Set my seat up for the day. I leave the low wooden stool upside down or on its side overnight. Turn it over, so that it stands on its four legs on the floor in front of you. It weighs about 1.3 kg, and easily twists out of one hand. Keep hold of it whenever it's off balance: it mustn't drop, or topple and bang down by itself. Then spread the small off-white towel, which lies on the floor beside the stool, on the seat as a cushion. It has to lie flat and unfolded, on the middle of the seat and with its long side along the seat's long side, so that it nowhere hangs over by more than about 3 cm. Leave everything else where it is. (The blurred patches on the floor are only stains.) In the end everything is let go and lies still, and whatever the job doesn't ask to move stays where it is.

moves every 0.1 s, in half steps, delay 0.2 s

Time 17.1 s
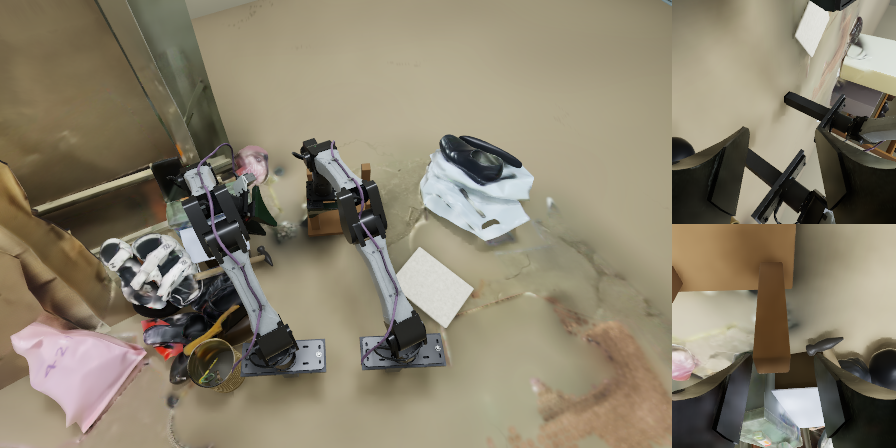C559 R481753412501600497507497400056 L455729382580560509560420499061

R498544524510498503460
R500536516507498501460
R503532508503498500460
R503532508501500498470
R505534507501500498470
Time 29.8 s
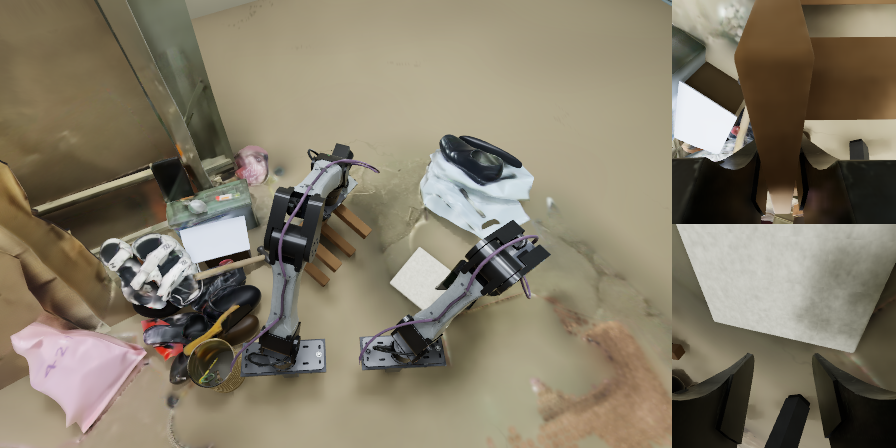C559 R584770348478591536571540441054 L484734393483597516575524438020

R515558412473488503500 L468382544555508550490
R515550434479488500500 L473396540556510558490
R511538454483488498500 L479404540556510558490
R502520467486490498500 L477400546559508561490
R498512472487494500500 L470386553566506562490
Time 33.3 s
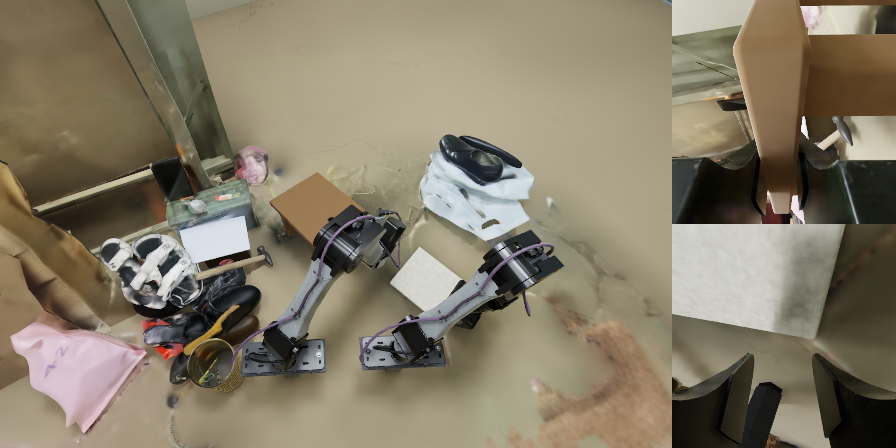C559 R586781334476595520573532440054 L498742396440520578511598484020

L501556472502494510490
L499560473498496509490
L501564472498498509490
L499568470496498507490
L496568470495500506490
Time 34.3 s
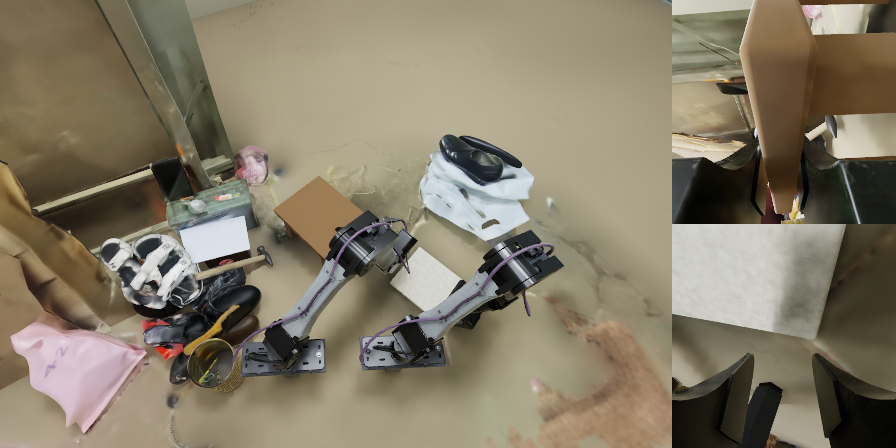C559 R586780334475595520573532440054 L503748392435511575509599493020

L488566477492502503490
L487562478490502502490
L487562478490502502490
L487562478490502502490
L485562477490504502490
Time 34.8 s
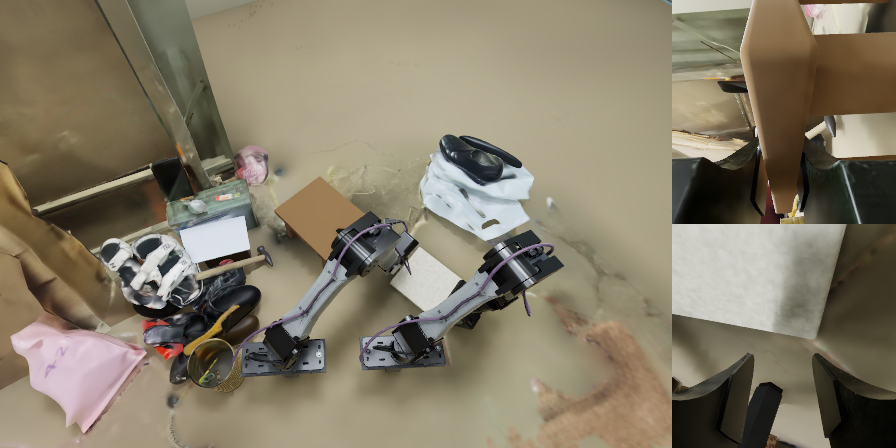C559 R586780334475595521573532440054 L503749392434510575508600494021

L486558480489504501490
L482552484489502501490
L482548487486502501490
L485548490484504500490
L485546493483504498490
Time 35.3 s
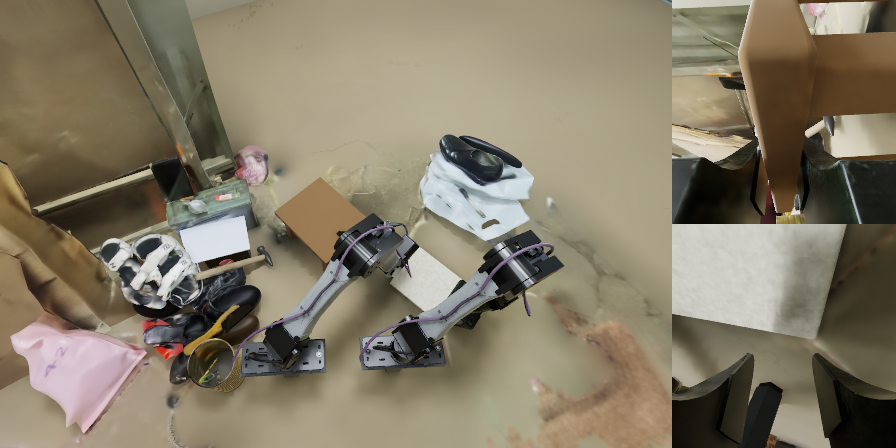C559 R586780334475595521573532440054 L503750390434506575507600498021

L487546494483504498490
L485546493483504498490
L490538494483504498524
L493530496483504498524
L496520499483504498539
L497494497489500507519
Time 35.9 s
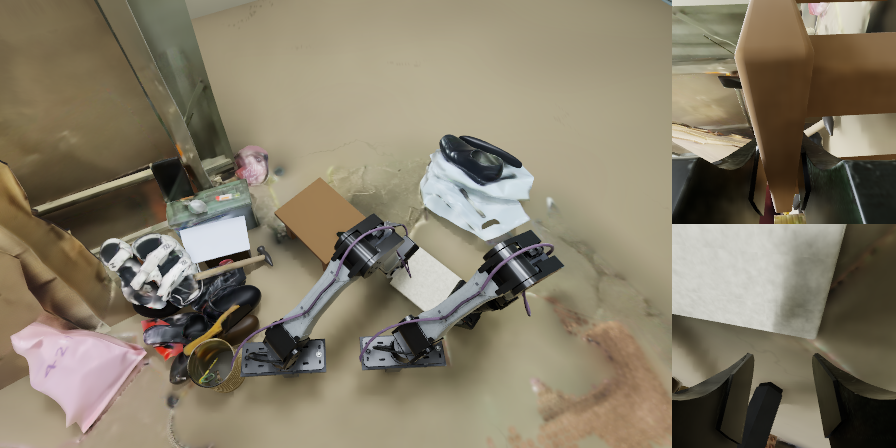C559 R586780334475595521573532440054 L504752390435508575508600497033

L508486488493504508512
L517478477498508511500
L536474457499518510500
L549474439501524508500
L556472438503528505500
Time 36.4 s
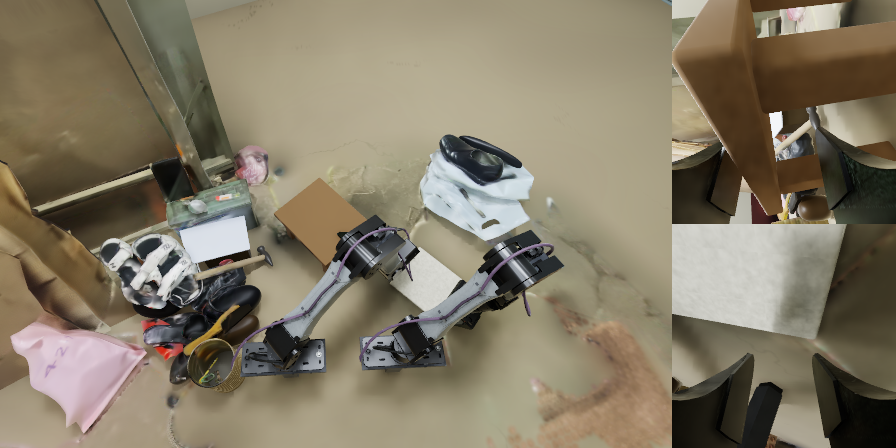C559 R586780334475595521573532440054 L505756388438515577510599489063

L564464447501528493500
L562454456496526486500
L558444481487518473500
L545430499482512469500
L530432508475506468500
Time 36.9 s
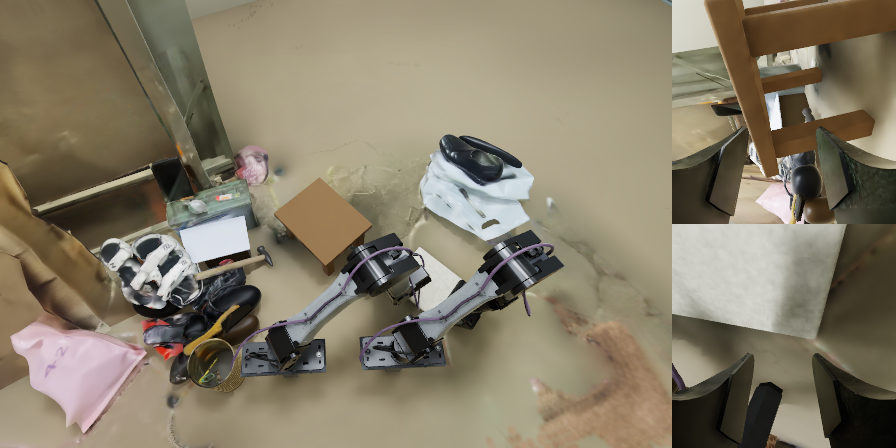C559 R586780334475595521573532440054 L517756376456521587509598481063

L522442508471504470500
L516458503467502471500
L516466503464502472500
L524470502464500469500
L527472502466500466500
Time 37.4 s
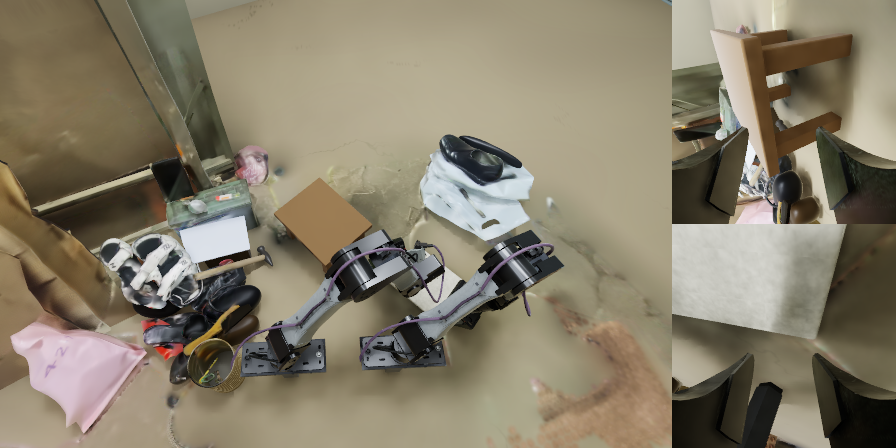C559 R586780334475595521573532440054 L526750375470547583532587463063

L531478500467500464500
L528482498467498464500
L531488498466498463495
L534490497467496461495
L537494497469496460500
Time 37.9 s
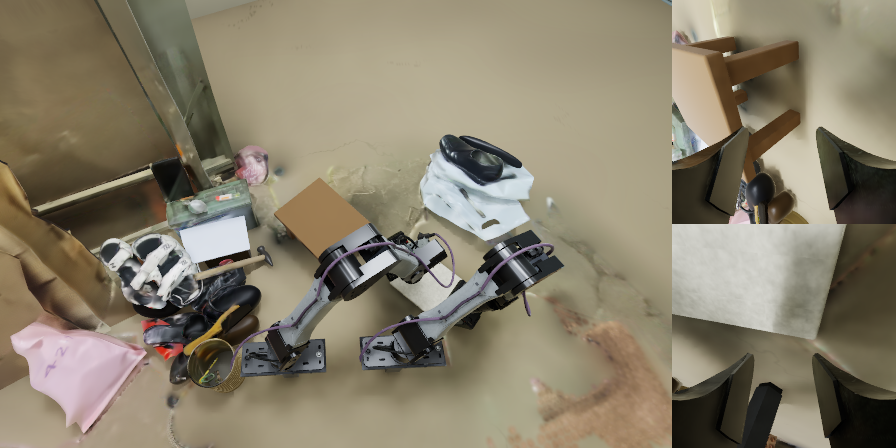C559 R586780334476595521573532440054 L533753373484572568550565443062

L538498498469496460500
L541504498470496458500
L540508500470494458500
L540520500470494458500
L541530501470494458500
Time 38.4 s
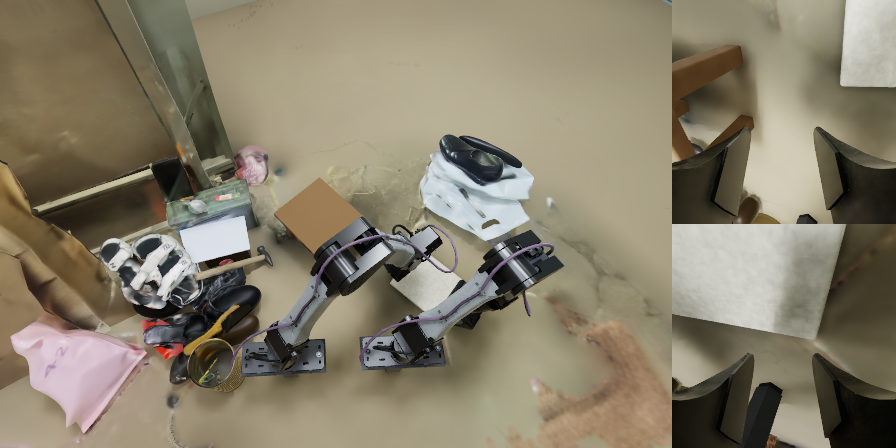C559 R586780334476595521573532440054 L539759369500588547565536432059

L543544505470492458495
L540550508473494461495
L536536513480496467500
L531526519491498474500
L529518525500500479500
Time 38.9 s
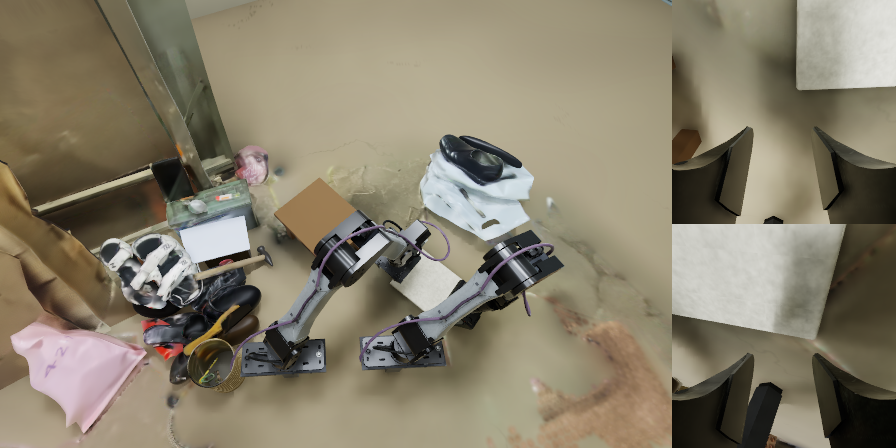C559 R586780334476595521573532440054 L543769365517595525574504433054

L525518526502500483500
L518518528503500487500
L512516529505500488500
L511512533506500490500
L511510533508500491500
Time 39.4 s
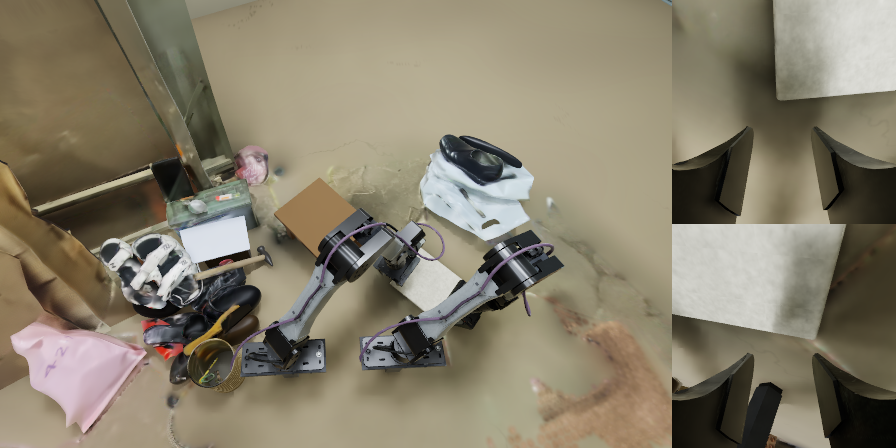C559 R586780334476595521573532440054 L546775363526595517575492435054

L510510532507500492500
L508510531507500492500
L508502533509500492500
L507498535511502493500
L505494534511502496500
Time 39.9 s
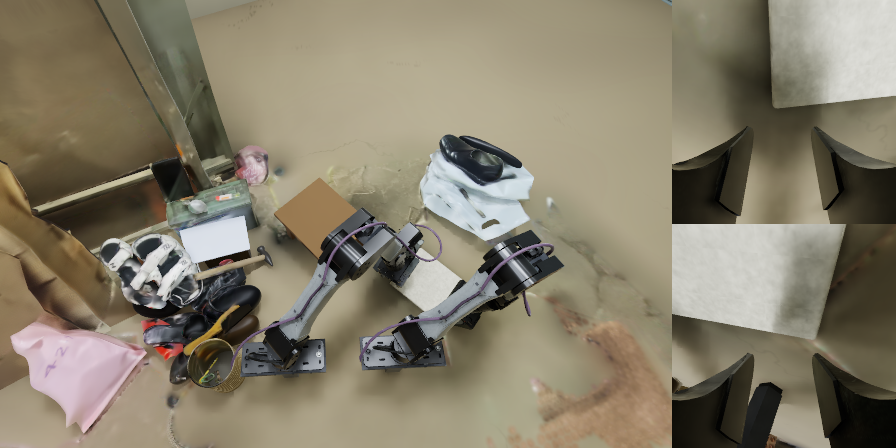C559 R586780334476595521573532440054 L547778363528595515576488436054

L504496530510502498500
L502496531510502498500
L502496531510502498500
L501496527510502498500
L500498518508502499500
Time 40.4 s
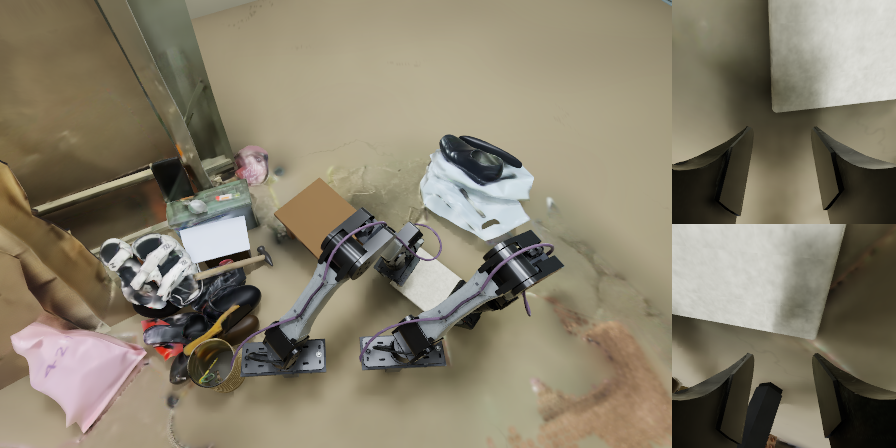C559 R586780334476595521573532440054 L548778364530594516576487436054

L499500510507504501500
L498500506
L497500503
L497500500
L496500499
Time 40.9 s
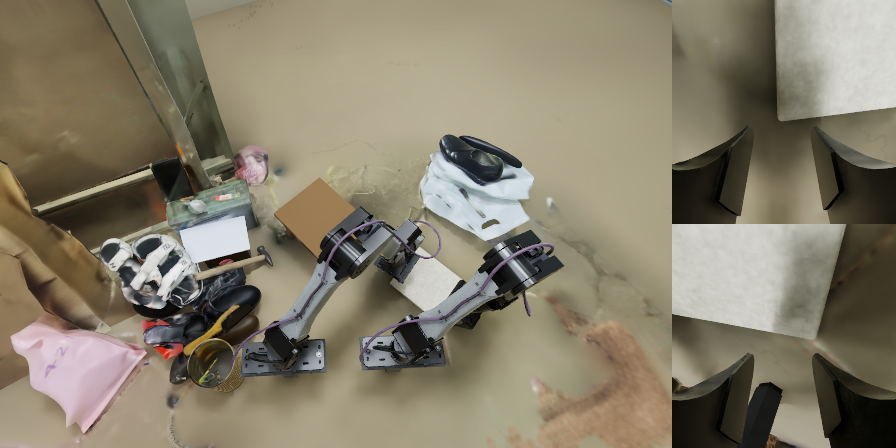C559 R586780334476595521573532440054 L549777367532593519575487435054

hold
hold
hold
L498500496
hold
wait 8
